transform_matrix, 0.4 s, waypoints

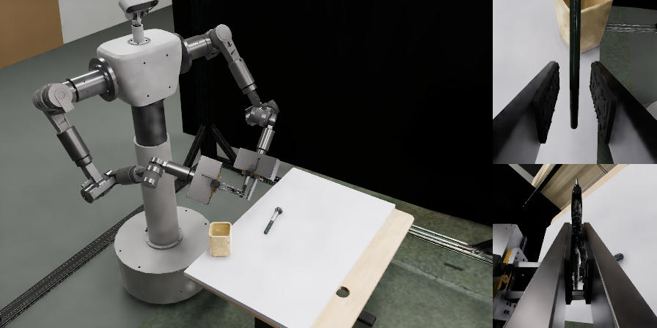R 580 -40 213, 74 57 -35, 19 -68 -71, 4. L 567 18 155, 18 -68 -71, -97 -26 0, 23. Base. Camera 1601 -1059 1326, -57 60 -56, 72 69 0
right matrix: 0.641 0.187 0.745 0.580 -0.465 -0.677 0.570 -0.040 0.611 -0.712 -0.347 0.213; gripper: 0.004
left matrix: 0.183 -0.966 0.182 0.567 -0.682 -0.258 -0.685 0.018 0.709 0.001 -0.706 0.155; gripper: 0.023
base: 0.000 0.000 0.000

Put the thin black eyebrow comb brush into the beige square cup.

right matrix: 0.633 0.178 0.753 0.581 -0.425 -0.734 0.530 -0.051 0.647 -0.656 -0.389 0.218; gripper: 0.000
left matrix: 0.184 -0.967 0.176 0.562 -0.683 -0.255 -0.684 0.024 0.707 0.006 -0.707 0.160; gripper: 0.030
base: 0.000 0.000 -0.001
